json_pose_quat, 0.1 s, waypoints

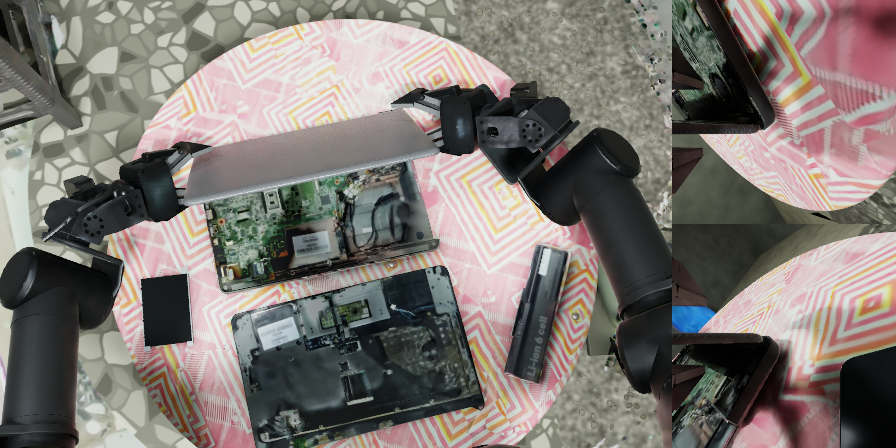R 514 -151 78, 36 76 -54, -83 -1 -56, 47. L 503 149 70, 36 -75 -56, 84 0 55, 47. Camera 182 17 1031, 20 -4 -98, -19 -98 0
{"right": {"position": [0.514, -0.151, 0.078], "rotation": [0.469, -0.704, 0.525, 0.093], "gripper": 0.047}, "left": {"position": [0.503, 0.149, 0.070], "rotation": [0.462, 0.700, 0.537, -0.094], "gripper": 0.047}}

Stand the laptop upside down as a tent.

{"right": {"position": [0.517, -0.152, 0.076], "rotation": [0.468, -0.704, 0.526, 0.092], "gripper": 0.046}, "left": {"position": [0.510, 0.150, 0.073], "rotation": [0.465, 0.699, 0.536, -0.089], "gripper": 0.046}}
